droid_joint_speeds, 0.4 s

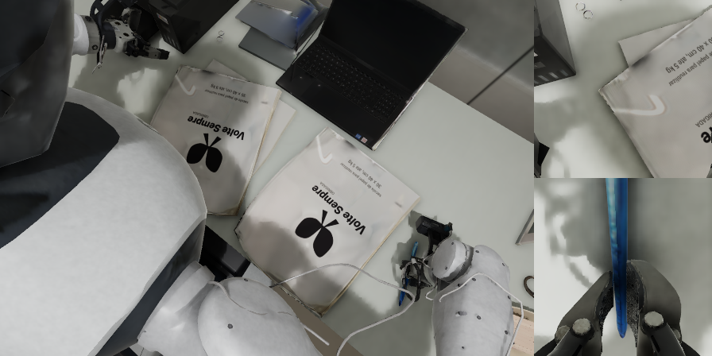R joints -49 -12 28 -85 -14 -6 62, 316 -502 16, 0 0 -100, 26 -97 0, 9. L joints 109 -81 -122 -133 53 -29 -60, 359 346 209, 79 -21 -57, -25 -97 1, 120. Camera 78 -225 843, 25 19 -95, 62 -79 0

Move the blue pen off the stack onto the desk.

[0.00, 0.01, 0.00, 0.00, 0.01, 0.00, 0.00, 0.60, 0.00, 0.00, 0.00, 0.00, 0.00, 0.00, 0.00, 0.00]
